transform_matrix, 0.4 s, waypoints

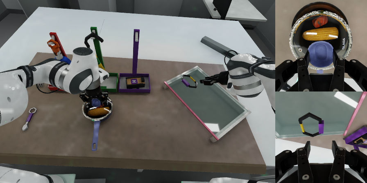R 579 -421 194, 49 41 -77, -57 82 8, 48. L 395 204 149, -8 2 -100, 14 -99 -3, 53. Camera 5 0 851, 57 -2 -82, 4 -100 5
right matrix: -0.659 -0.569 0.492 0.579 -0.397 0.819 0.415 -0.421 -0.639 0.078 -0.765 0.194; gripper: 0.048
left matrix: 0.986 0.141 -0.084 0.395 0.143 -0.990 0.016 0.204 -0.081 -0.028 -0.996 0.149; gripper: 0.053

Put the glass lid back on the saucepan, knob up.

left matrix: 0.986 0.145 -0.080 0.409 0.148 -0.988 0.034 0.211 -0.074 -0.045 -0.996 0.143; gripper: 0.013
